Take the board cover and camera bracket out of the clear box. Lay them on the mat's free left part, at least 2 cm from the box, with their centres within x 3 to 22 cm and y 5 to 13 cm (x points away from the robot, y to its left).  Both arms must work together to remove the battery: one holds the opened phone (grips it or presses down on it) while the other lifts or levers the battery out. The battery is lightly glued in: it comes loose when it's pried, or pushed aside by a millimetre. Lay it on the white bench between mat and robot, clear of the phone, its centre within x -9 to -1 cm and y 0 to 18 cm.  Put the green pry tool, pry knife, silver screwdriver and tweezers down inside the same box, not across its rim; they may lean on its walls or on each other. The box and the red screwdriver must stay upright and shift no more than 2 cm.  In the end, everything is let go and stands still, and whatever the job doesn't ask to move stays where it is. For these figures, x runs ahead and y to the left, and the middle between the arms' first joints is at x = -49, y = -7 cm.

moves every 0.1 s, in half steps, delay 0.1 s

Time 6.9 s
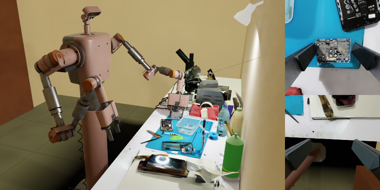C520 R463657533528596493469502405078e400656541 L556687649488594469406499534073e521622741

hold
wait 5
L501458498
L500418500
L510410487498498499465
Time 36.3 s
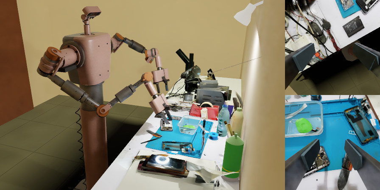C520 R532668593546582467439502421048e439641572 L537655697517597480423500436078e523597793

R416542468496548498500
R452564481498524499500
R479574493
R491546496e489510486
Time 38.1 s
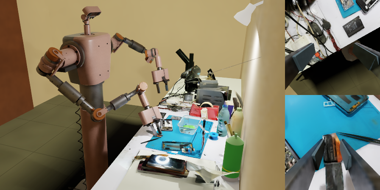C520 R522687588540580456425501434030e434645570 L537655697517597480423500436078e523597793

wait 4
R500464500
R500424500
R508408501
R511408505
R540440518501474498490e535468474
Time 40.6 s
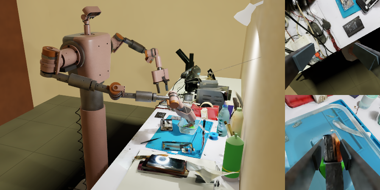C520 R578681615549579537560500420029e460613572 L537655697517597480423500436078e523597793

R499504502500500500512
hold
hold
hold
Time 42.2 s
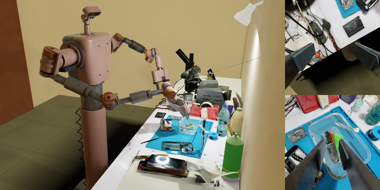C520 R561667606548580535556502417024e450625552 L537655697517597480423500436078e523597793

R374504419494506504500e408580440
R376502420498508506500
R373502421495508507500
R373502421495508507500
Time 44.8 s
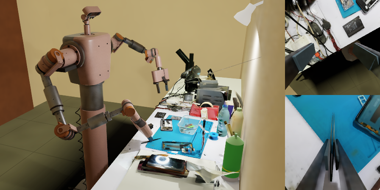C520 R511687573545586524546500411008e405649527 L537655697517597480423500436078e523597793

hold
R498464499
R500426500
R506406502
R512404503
R540434519
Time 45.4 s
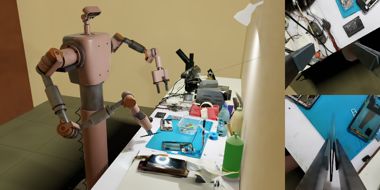C520 R510672573544587524546501411008e412646527 L537655697517597480423500436078e523597793

R563464536499496497494
R589484556
R608494567500494500494
R615496572500492500494
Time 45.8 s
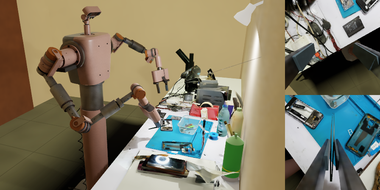C520 R527667584543587525549501413008e428640535 L537655697517597480423500436078e523597793

R618496571e592460586
R617496572500496500494e586454592
R615496576502494501494
R616496574503494499494
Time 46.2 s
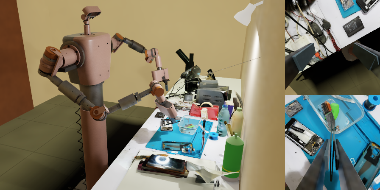C520 R552668598542587527553501415008e446629552 L537655697517597480423500436078e523597793

R613496571500496500494
R587508555500496500494
R565518546
R534544523
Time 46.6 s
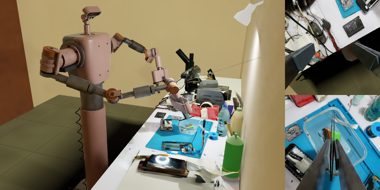C520 R571670610542587528556500417008e459615566 L537655697517597480423500436078e523597793

R509566510
R503550503
R499534502
R499514502500500500514
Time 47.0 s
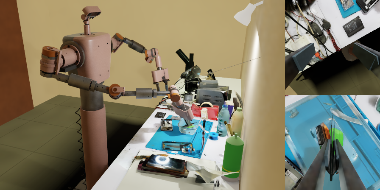C520 R572680610541587528555500417008e461613572 L537655697517597480423500436078e523597793

R502502501500500500512
hold
hold
hold
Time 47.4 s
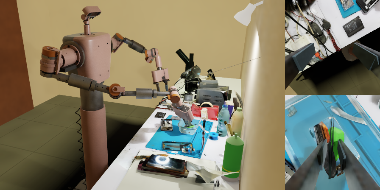C520 R572681611541587528555500417020e461612572 L537655697517597480423500436078e523597793

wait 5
R500460500
R498422499
R481410489500502500531
R458416475499508502531
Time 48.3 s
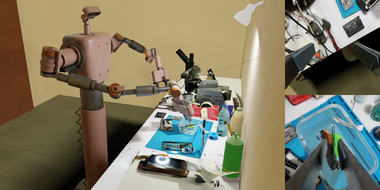C520 R571667611541587528555501416039e460614567 L537655697517597480423500436078e523597793

R432432460497512501511
R412444451497516501500
R420456454497514501500e460554461
R432464460497510501500e468542478
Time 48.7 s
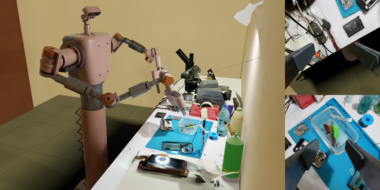C520 R555655601542588522545501411051e454621557 L537655697517597480423500436078e523597793

R463482480499508502500
R491494496
hold
hold
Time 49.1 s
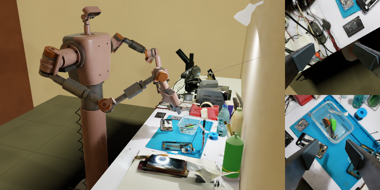C520 R550653599542588520542501409051e452625555 L537655697517597480423500436078e523597793

hold
hold
hold
hold
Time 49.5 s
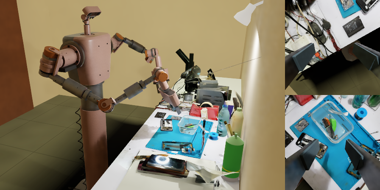C520 R550653599542588520542501409051e452625555 L537655697517597480423500436078e523597793

hold
hold
hold
hold
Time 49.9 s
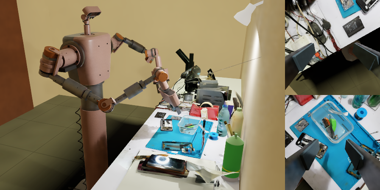C520 R550653599542588520542501409051e452625555 L537655697517597480423500436078e523597793

hold
hold
hold
hold
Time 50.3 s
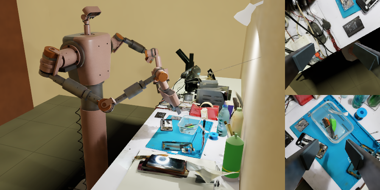C520 R550653599542588520542501409051e452625555 L537655697517597480423500436078e523597793

done
